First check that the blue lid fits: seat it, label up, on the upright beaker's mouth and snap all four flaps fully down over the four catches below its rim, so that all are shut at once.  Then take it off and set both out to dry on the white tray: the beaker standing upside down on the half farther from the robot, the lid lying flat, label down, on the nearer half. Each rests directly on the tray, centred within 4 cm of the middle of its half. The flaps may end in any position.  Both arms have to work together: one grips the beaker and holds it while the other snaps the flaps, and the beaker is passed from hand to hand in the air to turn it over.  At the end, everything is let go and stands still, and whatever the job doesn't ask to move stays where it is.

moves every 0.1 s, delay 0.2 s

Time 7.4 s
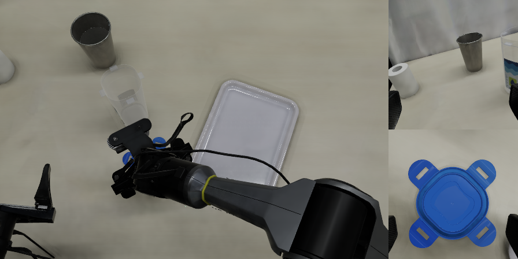C569 R476683302487595529587497549099 L424639291502522598598519494099

R496510507
R497509506
R498509505
R498509505
R498508505
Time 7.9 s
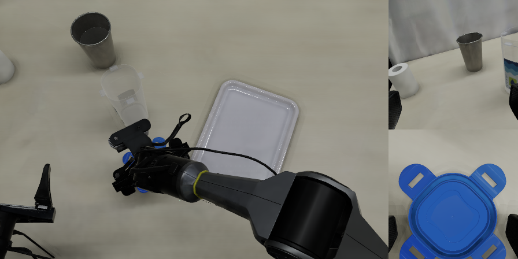C569 R475687303487595529587497549099 L424639291502522598598519494099

R498508505
R498506504
R499504504
R499502503
R500500503
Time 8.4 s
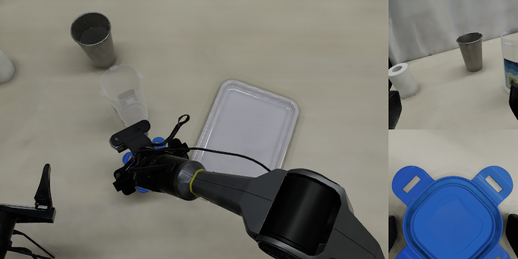C569 R475690304487595529587497549099 L424639291502522598598519494099

R500499502
R500500502
hold
hold
hold
hold
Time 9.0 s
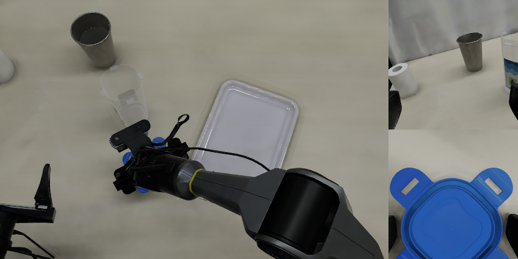C569 R475690305487595530587497549099 L424639291502522598598519494099

hold
hold
R500500500499500500491
R500500500499500500491
R500500500500500500482
R501500499499500500482
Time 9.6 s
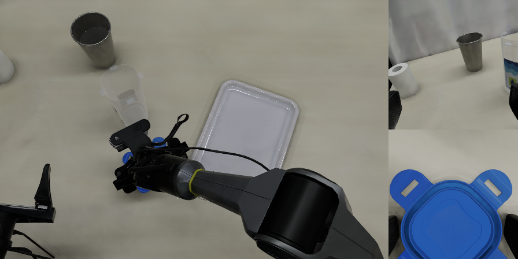C569 R474690305487594530587497549092 L424639291502522598598519494099

R501500499499500500482
R500500499499500500491
R500500499500500500491
R501485499500500501491 L505496502495501495500
R501470499501500502490 L510491503491503490500
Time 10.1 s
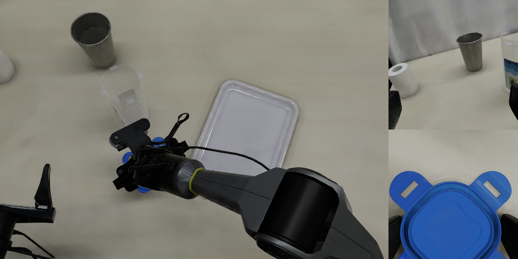C569 R474690305486594530587497550087 L424640291502522597598518494099

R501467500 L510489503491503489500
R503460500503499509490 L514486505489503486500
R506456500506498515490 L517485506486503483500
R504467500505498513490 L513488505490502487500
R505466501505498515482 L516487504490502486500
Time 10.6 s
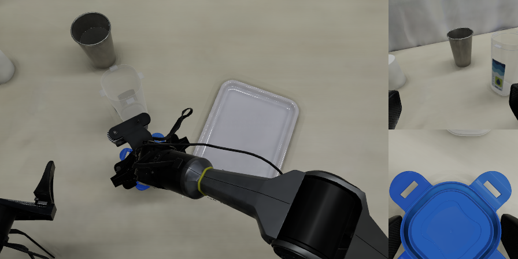C569 R475679305479593532587502550080 L428636293509535593599504488099

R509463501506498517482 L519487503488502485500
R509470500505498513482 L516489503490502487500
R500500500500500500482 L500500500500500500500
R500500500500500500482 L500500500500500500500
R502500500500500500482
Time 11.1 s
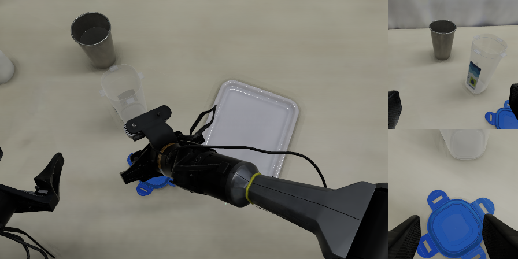C569 R477668306463586537585515551049 L433632293517545588598488486099

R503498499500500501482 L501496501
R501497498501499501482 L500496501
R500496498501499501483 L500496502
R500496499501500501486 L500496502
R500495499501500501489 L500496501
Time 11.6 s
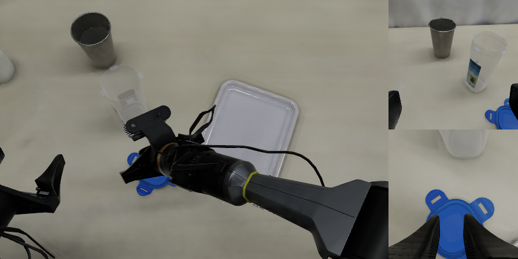C569 R477670305465586536585514551015 L433633293517545588598489486099

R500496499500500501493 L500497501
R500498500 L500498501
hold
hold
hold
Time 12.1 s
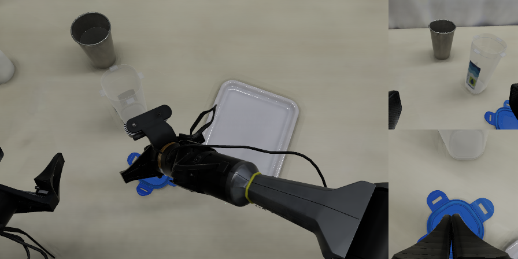C569 R477669305464586536585514551000 L433632293517544588598488487099

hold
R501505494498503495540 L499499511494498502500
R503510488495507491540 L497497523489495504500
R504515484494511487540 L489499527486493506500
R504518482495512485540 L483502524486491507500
